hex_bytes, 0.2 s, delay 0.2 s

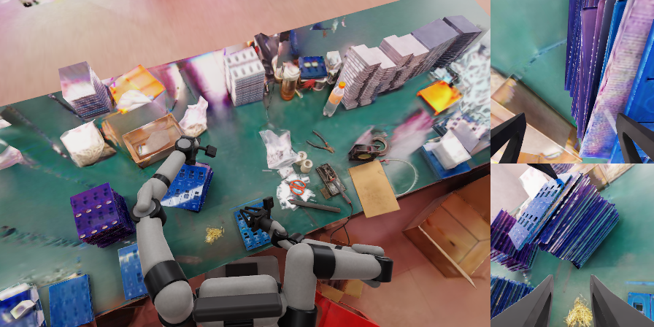R -1 1148 269, -78 28 56, 58 66 48, 32. L -239 1146 511, -14 99 1, -14 -1 -99, 75. Camera 1354, 0 92 38, 100 0 0

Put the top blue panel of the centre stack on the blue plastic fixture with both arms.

7777478EA84285A942A46800800800800800800002
